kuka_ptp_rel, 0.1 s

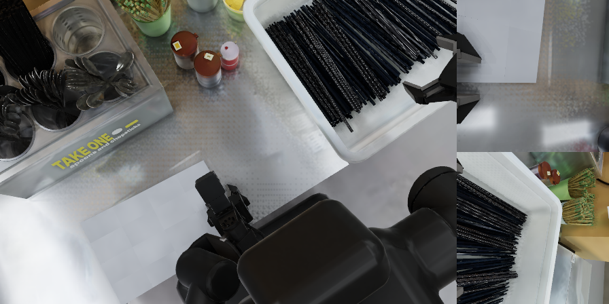R joints 36 -8 -54 -140 -4 44 68, 254 -430 233, 75 31 -58, 37 -93 -2, 107. L joints 17 20 -40 -122 54 39 62, 239 23 20, 50 -9 -86, -1 -100 9, 35. Camera 150 60 1302, 13 -8 -99, -52 -86 0

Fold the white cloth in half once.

L: PTP_REL {A1 0.03, A2 0.02, A3 0.09, A4 -0.06, A5 0.15, A6 0.08, A7 -0.07}
L: GRIP(0.0)
